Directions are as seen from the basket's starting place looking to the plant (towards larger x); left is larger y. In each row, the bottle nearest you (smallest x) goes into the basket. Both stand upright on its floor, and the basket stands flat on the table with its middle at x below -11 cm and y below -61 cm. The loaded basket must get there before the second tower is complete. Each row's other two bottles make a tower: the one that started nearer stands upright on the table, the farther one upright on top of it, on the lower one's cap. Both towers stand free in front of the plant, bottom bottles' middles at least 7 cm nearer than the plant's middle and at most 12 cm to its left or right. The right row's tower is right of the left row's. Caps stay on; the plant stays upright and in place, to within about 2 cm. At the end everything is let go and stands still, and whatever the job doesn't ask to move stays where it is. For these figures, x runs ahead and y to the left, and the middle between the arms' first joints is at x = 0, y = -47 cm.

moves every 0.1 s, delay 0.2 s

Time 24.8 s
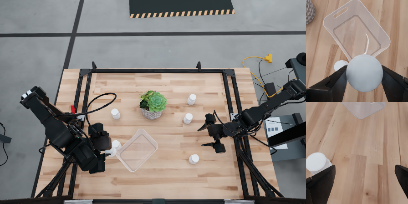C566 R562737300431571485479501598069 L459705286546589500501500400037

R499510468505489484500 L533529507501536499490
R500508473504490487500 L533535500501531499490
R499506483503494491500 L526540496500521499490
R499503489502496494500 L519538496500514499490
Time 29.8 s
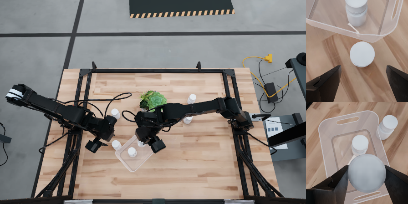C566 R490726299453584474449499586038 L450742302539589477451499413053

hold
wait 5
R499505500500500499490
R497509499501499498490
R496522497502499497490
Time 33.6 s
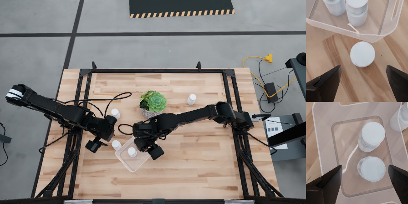C566 R493738291462590477440495580053 L450741302539589477451499413053

R512509480505492500500
R506512491502496500500
R502508498
R501503500
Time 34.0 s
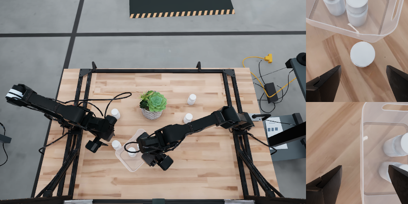C566 R499740282465591479430489571053 L450741302539589477451499413053

hold
hold
hold
hold
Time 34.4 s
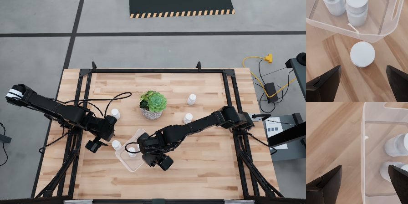C566 R499740282464591479430489571053 L450741302539589477451499413053

hold
R498504499500500500477
R496508499500500500477
R492517496500501500486
R490522495
R492520496
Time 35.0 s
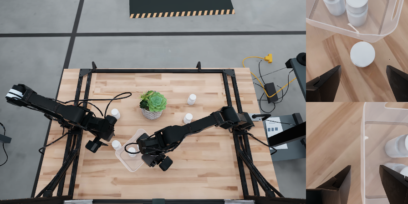C566 R497743282464591479430489571031 L450741302539589477451499413053

R494513497
R497507499
R499502499
hold
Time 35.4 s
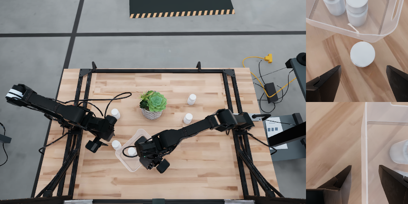C566 R495749280464591479431489571030 L450741302539589477451499413053

hold
hold
R500501500500500500470
R500501500500500500470
R500500500500500500483
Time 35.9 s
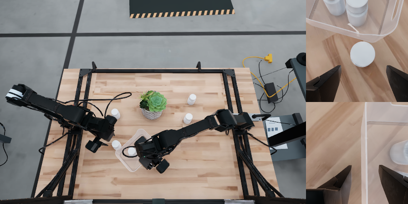C566 R495749280464591479431489571017 L450741302539589477451499413053

hold
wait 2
R500496500
R501492500
R510490498
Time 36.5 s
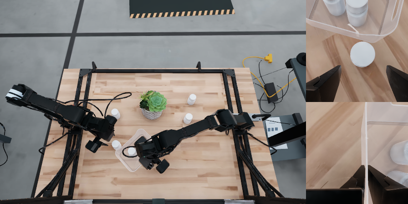C566 R495749280464591479431489571002 L450741302539589477451499413053

R517488498
R530491498
R539493496
R548497496
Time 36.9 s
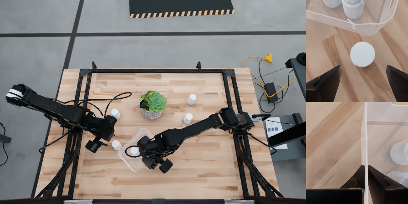C566 R502745280465591479431490571002 L450741302539589477451499413053

R551498495
R552500495
R552500495500500499499
R553501495
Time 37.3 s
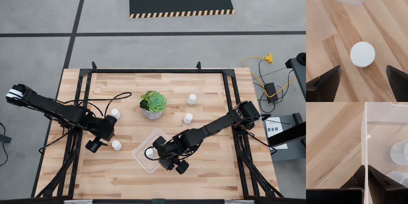C566 R522744279464591479431489571002 L450741302539589477451499413053

R553501495
R552502496
R552501495
R550502495
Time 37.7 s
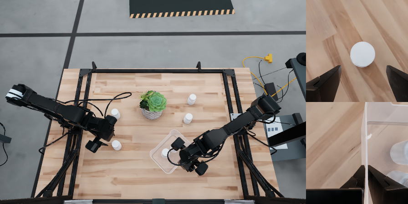C566 R543744277465591479431490571002 L450741302539589477451499413053

R549501495
R540501497
R532501497
R521501499
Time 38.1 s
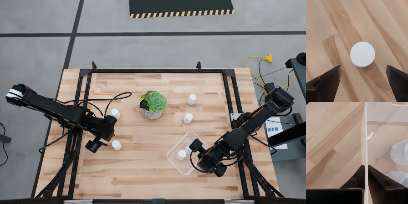C566 R563744276464591479431489571002 L450741302539589477451499413053

R513500499
R506500500
hold
hold
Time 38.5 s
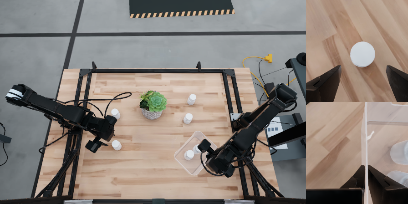C566 R569744276464591479431489571002 L450741302539589477451499413053

hold
hold
R499502500 L501502498500497500515
R499504500 L502504497500495500515
R500508500499500499499 L506510495500490500509
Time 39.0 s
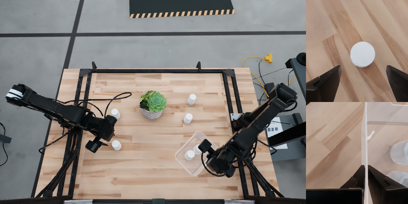C566 R569744276464591479431489571002 L450742301539589477451499413059

R500511500 L509515495500486500500
R500511500 L510519495500487500500
R500509500 L510520496500490500500
R500506499 L508516498500495500500
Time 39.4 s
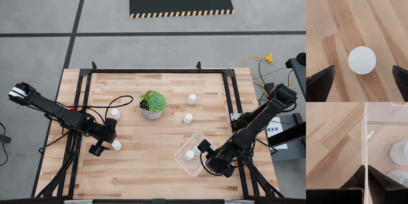C566 R569748276465591479431490572002 L453747299543589484466499406068

R500504500 L506511499
L503506500
L501501499
hold
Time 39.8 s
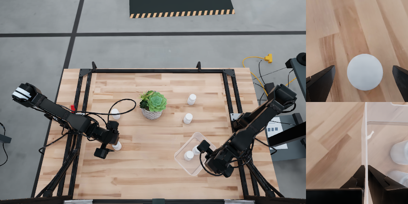C566 R569749276464591478431490572002 L455752299544589486470499404068

hold
hold
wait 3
R500500500500500500540 L500501500500500500460
R500500500500500500540 L500501500500500500460
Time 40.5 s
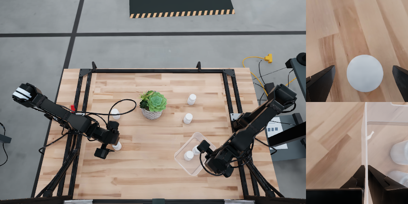C566 R569749276464591478431490572002 L455752299543589486470499405068

R500500500500500500540 L500500500500500500469
R499499499500500500536 L500500500500500500487
R499499499500500500523 L500500500500500500487
R500499499500500500510 L500500500500500500487
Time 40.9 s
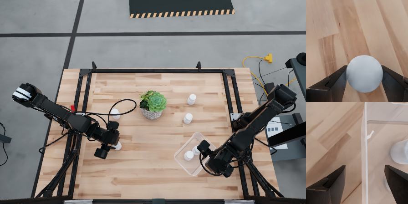C566 R569750276465591479431490572057 L455752299544589486470499405038

hold
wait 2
R502494501 L500497500
R505489503 L500494500
R502476509500502501500 L504490502500498500490
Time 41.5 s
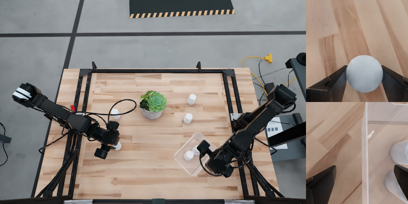C566 R569749276465591479431490571067 L455752299543589486470499405038

R499468514499505500500 L508486503500496500490
R495471531498512500500 L516487507500492500490
R493478546498518500500 L522490510500489500490
R492490556497522501500 L529492513499486500490
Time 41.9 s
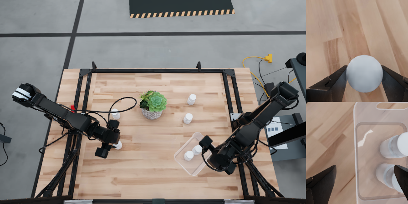C566 R568738282463591480436490577067 L458747300544589488475499403038

R492497558497524501500 L533495515500484500490
R491504559497524500500 L536496516500483499490
R491506559496524501500 L536497516500482499490
R491509560496524501500 L534498515500484500490
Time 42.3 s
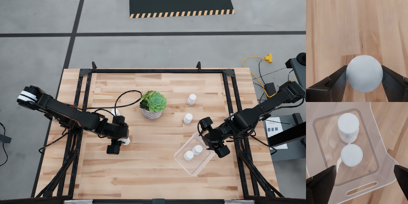C566 R565736305457590491465493594067 L471745306546589498496500400038

R491510559497523501500 L531499514500485500490
R492509552497520501500 L524500511500488500490
R494510546497518500500 L519500509500490500490
R495506531498512500500 L513500506500494500490
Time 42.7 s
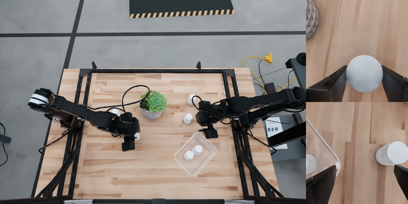C566 R561740328454589501497498600067 L483745311545589507517500401037

R497504519499508500500 L509500504500496500490
R499502507499503500500 L504501502
R500501503
hold
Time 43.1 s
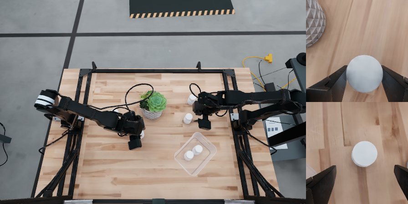C566 R559741337454589505510500600067 L487745313544589510523500403037

hold
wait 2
R497505500 L500503500
R493509500 L500508501
R489519501 L500513501
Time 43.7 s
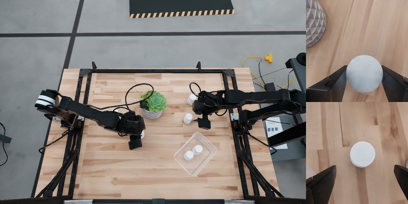C566 R559742337455589504510500600067 L487746313545589510523500403037

R485526501 L500517500
R488522501 L500513500
R491515501 L500508500
R496507501 L500504500
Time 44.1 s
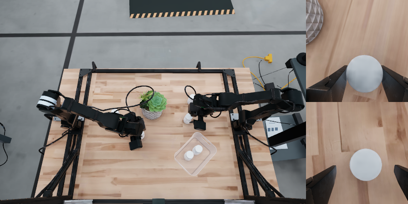C566 R554750337454589504509500600067 L487751313544589510523500403037

R499503501
hold
hold
R501500500500500500460 L500500500500500500531
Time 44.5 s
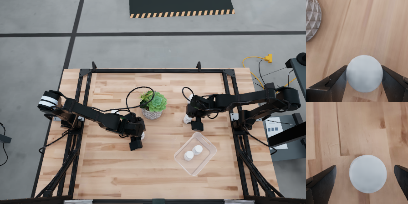C566 R553752337455589504509500600067 L487752313544589510523500403037

R501500500500500500460 L499500500500500500531
R501500500500500500470 L500500500500500500523
R500500500500500500487 L500500500500500500505
R499500500500500501487
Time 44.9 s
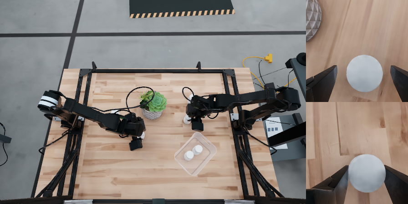C566 R553752337455589504509500600037 L487752313544589510523500403067

R500500500500500500487
hold
R500495499 L497496499
R499491498 L495490499
